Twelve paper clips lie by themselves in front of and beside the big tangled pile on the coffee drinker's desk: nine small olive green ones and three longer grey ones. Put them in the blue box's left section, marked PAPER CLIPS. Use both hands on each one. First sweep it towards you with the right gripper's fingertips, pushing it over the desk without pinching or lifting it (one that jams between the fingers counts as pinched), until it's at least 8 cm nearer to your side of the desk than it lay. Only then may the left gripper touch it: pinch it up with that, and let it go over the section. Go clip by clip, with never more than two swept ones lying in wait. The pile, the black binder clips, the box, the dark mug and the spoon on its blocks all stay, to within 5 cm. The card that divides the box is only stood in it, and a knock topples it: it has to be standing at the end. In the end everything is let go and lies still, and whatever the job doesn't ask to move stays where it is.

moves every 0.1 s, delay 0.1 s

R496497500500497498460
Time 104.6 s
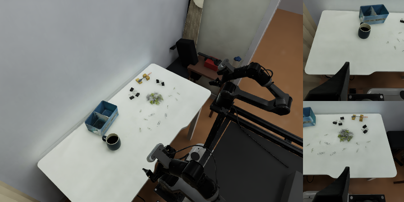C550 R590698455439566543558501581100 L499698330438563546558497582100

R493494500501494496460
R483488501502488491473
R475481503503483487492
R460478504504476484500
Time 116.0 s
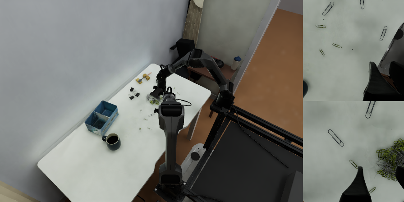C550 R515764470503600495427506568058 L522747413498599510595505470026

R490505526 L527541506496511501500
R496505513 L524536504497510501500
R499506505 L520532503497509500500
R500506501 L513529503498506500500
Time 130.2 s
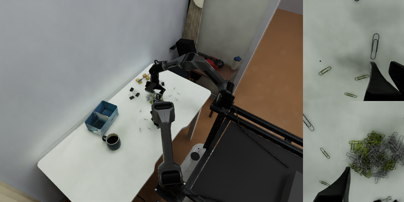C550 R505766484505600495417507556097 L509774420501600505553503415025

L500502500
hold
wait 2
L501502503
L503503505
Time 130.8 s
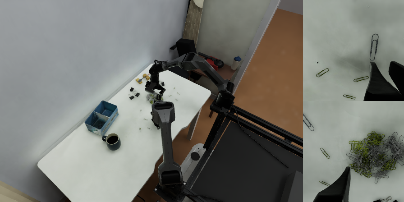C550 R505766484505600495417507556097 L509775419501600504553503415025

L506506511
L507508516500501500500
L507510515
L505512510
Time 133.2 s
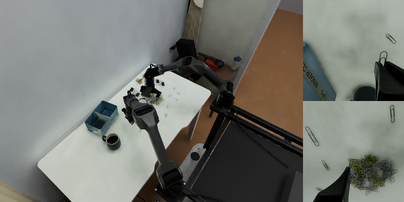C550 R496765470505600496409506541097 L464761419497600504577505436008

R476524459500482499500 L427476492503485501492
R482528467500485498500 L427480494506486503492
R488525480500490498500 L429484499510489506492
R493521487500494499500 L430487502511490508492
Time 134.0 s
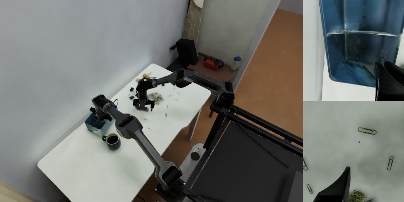C550 R486774454507600497402507518097 L419755419483597517589523460008

R500505500 L483493506506501505492
R500505499 L490491505504501503492
R501505499 L494491504503501502492
R501503499 L496491503503501501492
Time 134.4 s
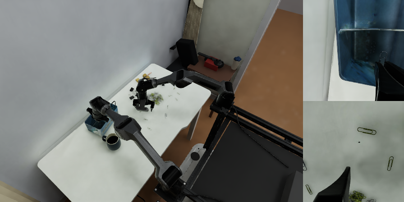C550 R486775454507600497402507518097 L415755419479595521587528460008

L496492502
L496492503
L496492502
L497493502
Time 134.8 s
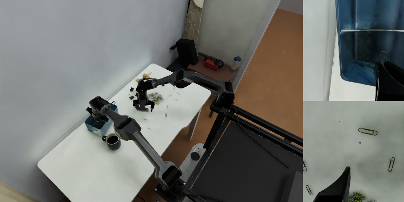C550 R487775453507600497402508518097 L414755420479595522587529460008

L499496501
L499497501
L499497500
L499497500
L500498500
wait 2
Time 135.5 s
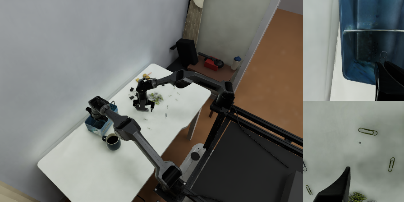C550 R487775453507600497402508518097 L414754420479595523587529460008

hold
hold
hold
hold
hold
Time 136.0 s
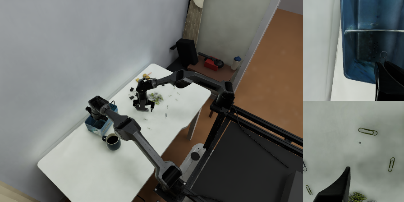C550 R487775453507600497402508518097 L414753420478595523587530460008

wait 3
R500503501
R501507502
R502512503
R502515504
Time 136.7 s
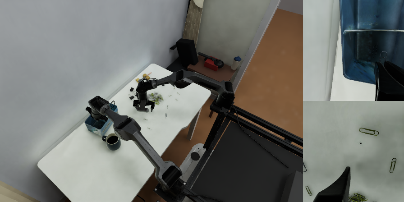C550 R487776453508600497402508518097 L414753420479595523587529460008

R501514503 L499504500
R501511503 L499509499
R503506503 L499520499
R507504502 L499531499499500499492
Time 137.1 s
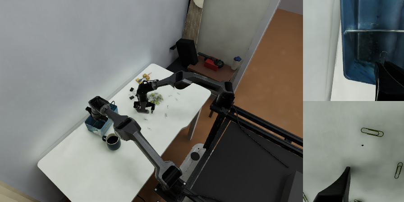C550 R487780453507600497402508517097 L414754420478595524587530460008

R513504501 L499538499
R517503500 L500543498
R518502497499508498500 L499536498
R517502494499513498500 L498527499
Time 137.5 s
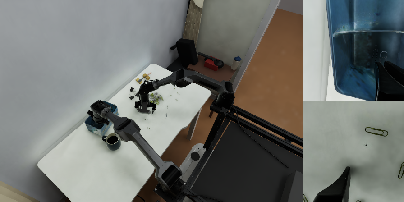C550 R489780453505600498402505517098 L414764420479595523587529460008

R515502490498522498500 L498514499500500500518
R514502486497528499500 L498505499500500500518
R513501482497532499500 L498499499500500500513
R512501479497535499500 L498496499
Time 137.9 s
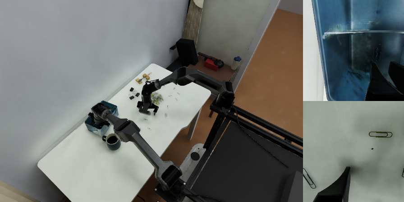C550 R493780451504600497407505538098 L414768420479595523587529460024

R513501477498533498500 L498487498
R514501476498530498500 L499479498
R520501475499519498500 L500470497
R526501473499511497500 L500465497
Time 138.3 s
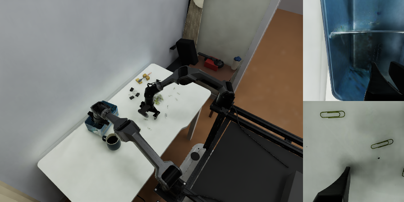C550 R496780445502600495425505566098 L414764420479595523587530460025

R529501473499505498500 L504469498
R529501473499503498500 L508474498498501499500
R527501475499503499500 L516483500497501497500
R524500477499503499500 L525492502495502494500
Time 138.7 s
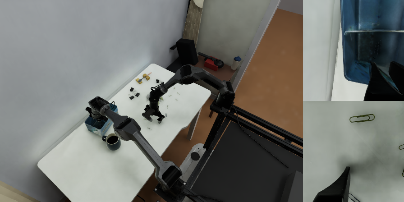C550 R504780437503600495428506569098 L414753421478594524586531460025

R520500482499503499500 L536500504493503493500
R516500486499503499500 L543503505492503492500
R509494492 L550505507492504492500
R504487496 L554508508492505493500
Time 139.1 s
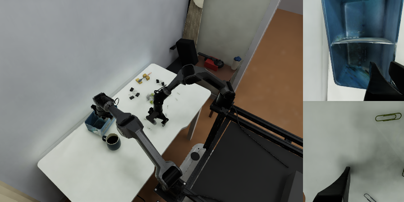C550 R510780432504600495428506569098 L424752423485597520586523455025

R505483504499501499500 L556512507492505493500
R506479511499500500500 L556515508491506493500
R515482525499497500500 L555518508491506494500
R523486536499495500500 L555519507492506495500
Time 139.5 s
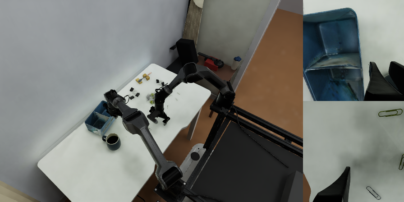C550 R512777433505600495427507568098 L442755427493599514584513447025

R530489549500490500500 L556522506491507495500
R532490558500487502500 L554522506491507496500
R533490565500484502500 L553521507494507498500
R534490569501483502500 L554525505495507499500
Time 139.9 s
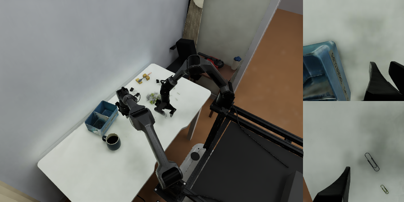C550 R524774449508600495420509559098 L460760431498600508579506439025

R534491568501483502500 L555527504496506499500
R534491566501483502500 L553523509499506500500
R530492558501486502500 L551519510500506501500
R526492550501488502500 L550519510500505501500
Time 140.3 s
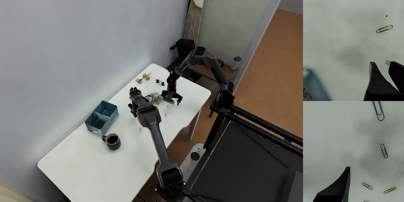C550 R536772471507600496411508544098 L478768432501600504574502433025

R518493536501492501500 L545518509499504501500
R512494526501495501500 L541517507499503501500
R506495515 L534518503498502501500
R502495508 L528518501
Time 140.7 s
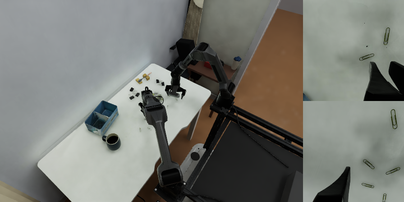C550 R543771482507600496407508536098 L494771437501600506570504429025

R500495504 L520517499
R499495503 L514515498
R499496503 L507511498
R500497502 L502508498
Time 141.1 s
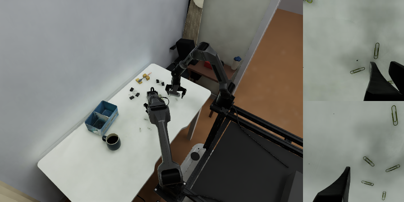C550 R543771483506600497407507536098 L501774437500600505570503429025

R500498501 L500507498
L500507498
L500507498
L500507498
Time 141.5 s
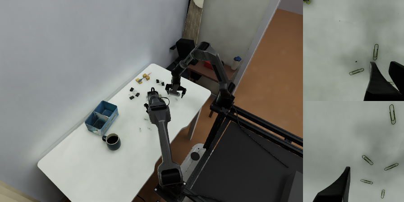C550 R543770484506600497407506536098 L501774437500600505570503429025

L500506499
L500503500
hold
hold
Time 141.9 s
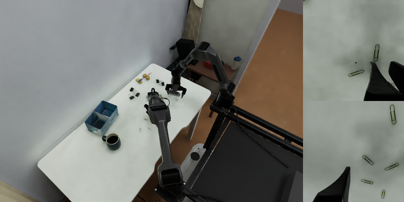C550 R543770484506600497407507536098 L501776437500600504570503429025

hold
hold
L501504501
L502507504
L503513506500498500500
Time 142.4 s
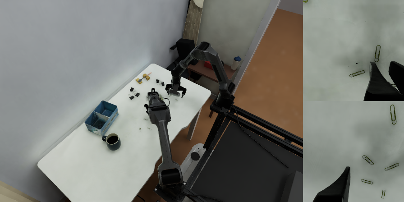C550 R543770484506600497407507536098 L501776438499600504570504429025

L503517507
L502517503
L501514500
L500508498
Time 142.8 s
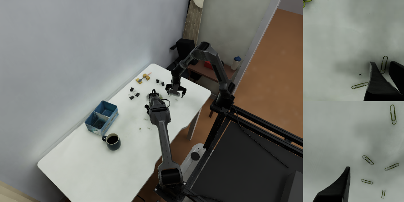C550 R543770484506600497407507536098 L502781440499600505571504430025

L500506497
L500506496498500499474
L500506496498500499474
L500506495498500499488
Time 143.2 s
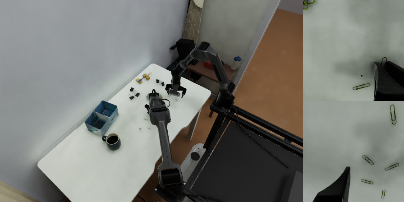C550 R543770484506600497407507536098 L502781441499600506571505430008

L500506494498500500495
L500506495498500500495
L500505495498500499495
L500498495
L499490495
R496500495500499500500 L490481491498499500495
R491500490 L481472488498498500495
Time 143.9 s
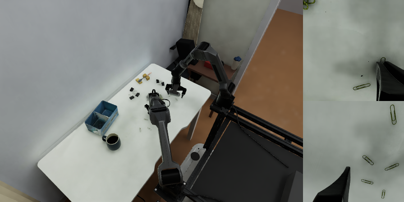C550 R543770484506600497407507536098 L501781440499600505571504430005

R482501478500496500500 L463466486500496500495
R474502468500495500500 L447462488503494500495
R464504456500492500500 L432459485504492501495
R458506447499490500500 L426459482503491501495
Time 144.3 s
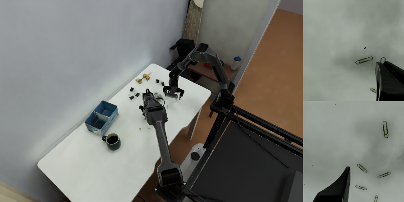C550 R537770477505600498405505531098 L490775433499600501574501433005

R455508440499488499500 L424459480503491501495
R454508436499487498500 L424458478502491500495
R454508435499486498500 L425457480504491501495
R455509435499485498500 L425455481505490502495
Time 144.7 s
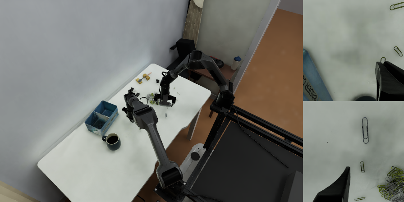C550 R520771459504600499401505515098 L465767425499600500582501442005

R456509436499485498500 L422457486509490505495
R456509437500486498500 L421460489511491507495
R457508438500487497500 L419466497514493510495
R459508440500487497500 L419473502514494512495
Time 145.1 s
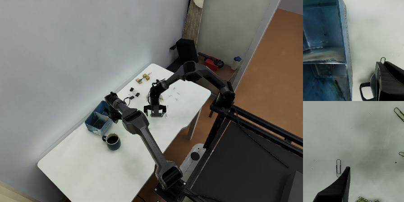C550 R503772438504600499400504497098 L439758419494600507588509453005

R466508448500490497500 L430482507514496513495
R473508456500492497500 L440487510514498514495
R482508469500495497500 L457489510512500512495
R489508478500497497500 L466487512511501512495
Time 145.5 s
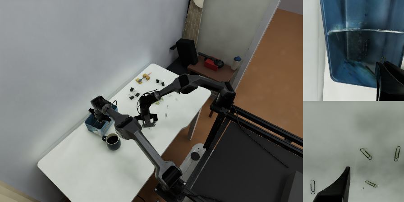C550 R490773421505600500401505485098 L417756418482597518588524459005

R497507489 L479485511509501508495
R501507495 L487484510507501506495
R503507498 L492485508505501504495
R503506498 L495486507504500503495
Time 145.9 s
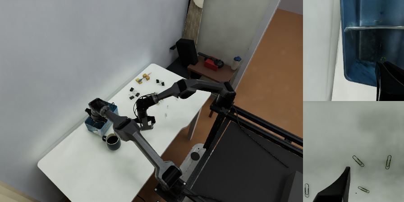C550 R487774417507600500402506483098 L412756420476594524586532460005

R503506498 L495486506503500502495
R503506498 L495486506503500502495
R502505498 L496487505503500502495
R501504498 L499492502
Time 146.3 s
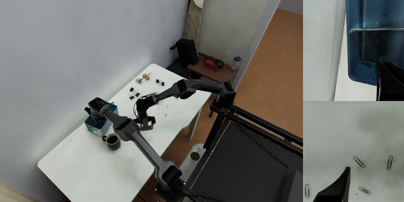C550 R488774417507600500402507483098 L411755421475593526585534460005

R500502498 L499494501
L499494501
L498495501
L499496501
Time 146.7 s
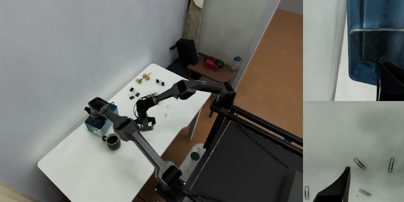C550 R488775417508600500402508483098 L411754421475593526585534461005

L499498500
hold
hold
hold
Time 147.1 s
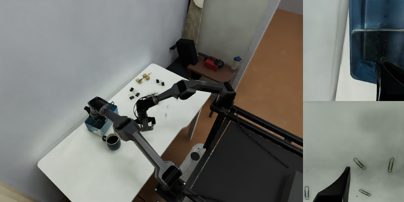C550 R488775417508600500402508483098 L411753421474593527585535461005

hold
R501503502
R501506503
R502512504501499501500
R502517506
R501517505
R499514504
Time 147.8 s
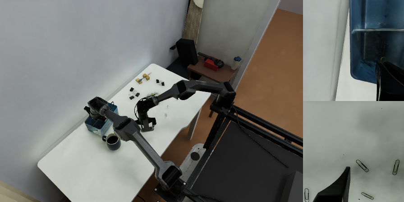C550 R489778417508600500402508483098 L410753421474593527585535461005

R502509504
R505505505
R510504506
R514503506
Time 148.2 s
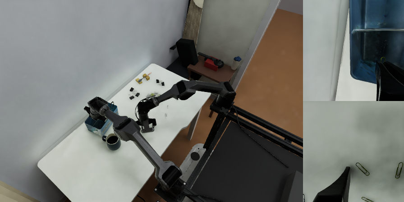C550 R489780417506600500402506483098 L410753421474593527585535461005

R516503504500504499500 L500505500
R515503502499509499500 L500509500500499499495
R513502498498517499500 L500518500
R512502495498523499500 L500528500
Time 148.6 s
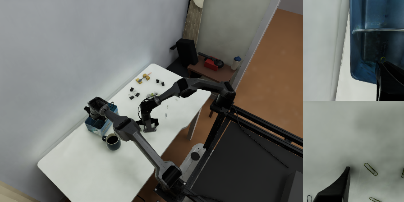C550 R493780418506600500401506488098 L410754421474593527585535461005

R511502491498528499500 L500536500
R510502488498530499500 L501541499
R509502486497532499500 L501535498
R509502485497533499500 L501527498
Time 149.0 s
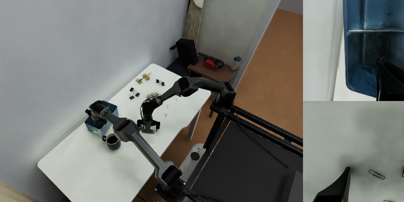C550 R495780415505600497402506517098 L410762422474593527585536461005

R508501485497533499500 L501515499499499499521
R508502484497533499500 L501505499499499499521
R508502483497532500500 L501499500500499500514
R508502483498531500500 L501496499
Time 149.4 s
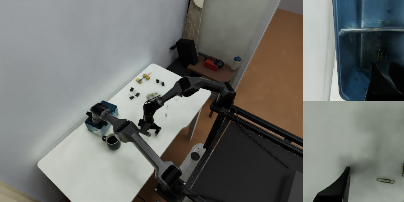C550 R495780411503600493414506551098 L410766421474593527585535461024

R515502480499520499500 L502488499
R523502478500511498500 L501479500
R529502477501503497500 L501471500
R530502477 L503467499
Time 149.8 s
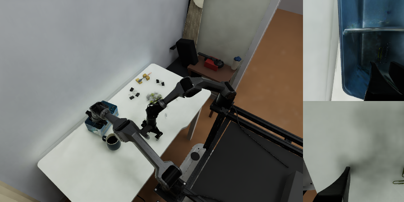C550 R499780405502600493427507568098 L410762421474592528585536461025

R527502479 L509473497497500497500
R524502482501500499500 L513478496496500496500
R518502486 L521486496494501493500
R515501490 L528492496492501491500
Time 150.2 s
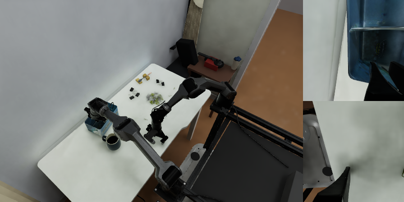C550 R507780398505600494427507568098 L411754420476594526586533461025

R509495496 L538497494491502490500
R504488500 L545500493490502489500
R501484509500502501500 L552504492489504489500
R499479517499505501500 L557508490488504489500
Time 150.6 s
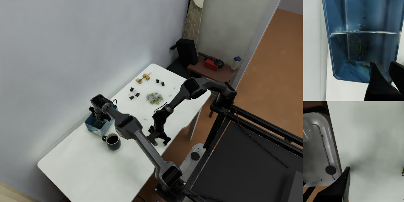C550 R511779396506600495427508568098 L422752418485597518587521456025

R501482533503510504460 L559513488488505489500
R502487546507514508460 L559516487488506490500
R503489561506520507460 L557517488492506494500
R499487571503524506478 L556518489495507497500
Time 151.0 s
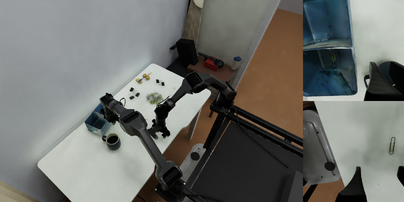C550 R513775407504600499435503576058 L440756414497600506585505448025

R498485579501528504491 L554518491499507500500
R498484582500531504500 L553518493500507501500
R499484579500530503500 L552517492501507501500
R500485576500528503500 L552517492500507501500
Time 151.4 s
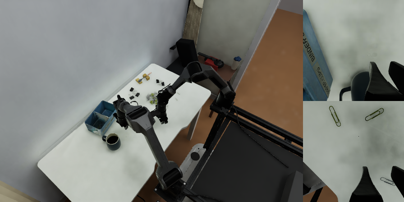C550 R513771432501600501463500593043 L459762410500600503581502441025

R501486565500522503500 L552518492500507501500
R502488556501517502500 L552518492500506501500
R502490540501510501500 L551518491500506501500
R502492529500507501500 L550518491500506501500
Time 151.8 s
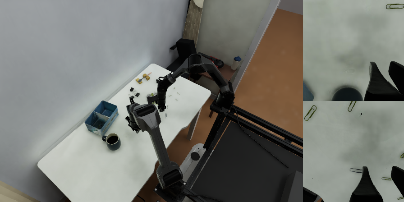C550 R513768453500600501488499599043 L477768406501600504577502436025

R499492517500503502500 L546516492500505501500
R497493509 L542514493500504501500
R496494504 L534512494
R496494502 L529510494
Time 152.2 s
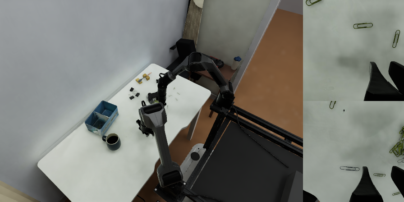C550 R514768458500600501492499600043 L492773403501600504573502432025

R496494502 L521507496
R497495502 L515506496
R498497502 L508504498
L504503498
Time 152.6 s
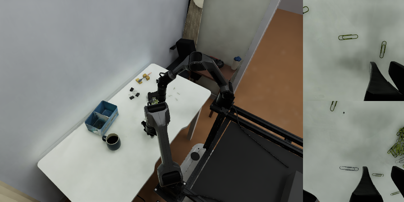C550 R514766459499600501492499600043 L498774403500600505573503432025

L502502498
L502502497
L502502497
L502502497
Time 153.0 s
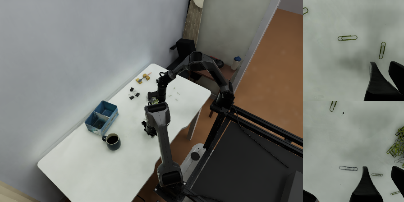C550 R513766459499600501492499600043 L498775403500600505573503432025

L502502498
L501502499
hold
hold
